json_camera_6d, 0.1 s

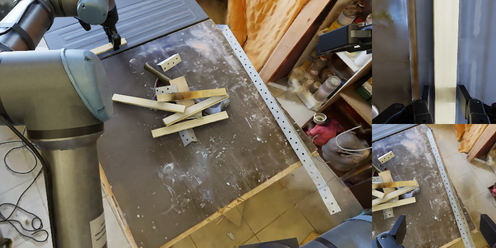R 275 -131 460, -11 -6 99, 99 -7 10, 88. L -271 -303 985, -6 44 90, -50 -79 35, 38. Camera 779, 6 -44 -90
{"right": {"position": [0.275, -0.131, 0.460], "rotation": [-0.063, -0.996, -0.065, 0.992, -0.069, 0.104], "gripper": 0.088}, "left": {"position": [-0.271, -0.303, 0.985], "rotation": [-0.863, 0.429, -0.266, -0.502, -0.789, 0.354], "gripper": 0.038}}

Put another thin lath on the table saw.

{"right": {"position": [0.275, -0.131, 0.460], "rotation": [-0.063, -0.996, -0.065, 0.992, -0.069, 0.104], "gripper": 0.088}, "left": {"position": [-0.270, -0.311, 0.968], "rotation": [-0.865, 0.426, -0.266, -0.499, -0.791, 0.353], "gripper": 0.037}}
